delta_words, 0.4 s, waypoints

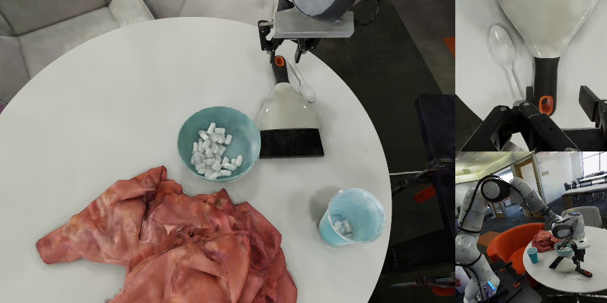R 131 522 500, -1 100 -1, -100 -1 -3, 54. Camera 606, 0 89 45, 100 0 0

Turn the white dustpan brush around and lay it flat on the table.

R right 5 down 66 near 5 tipaway 0 close 1
